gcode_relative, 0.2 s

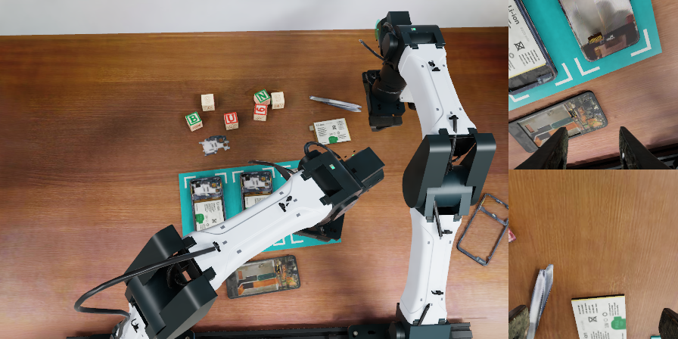R 477 -248 81, 0 0 -100, -100 -1 0, 82. L 208 -70 138, -1 -1 -100, -27 -96 1, 31. Camera 37 46 907, 35 -3 -94, -3 -100 1

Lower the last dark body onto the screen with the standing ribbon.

T1 G91 G1 X0.0 Y0.0 Z0.0 A0.0 B0.0 C0.0 S81.4
T2 G91 G1 X-7.9 Y6.8 Z1.0 A-0.4 B-0.1 C-7.9 S31.6
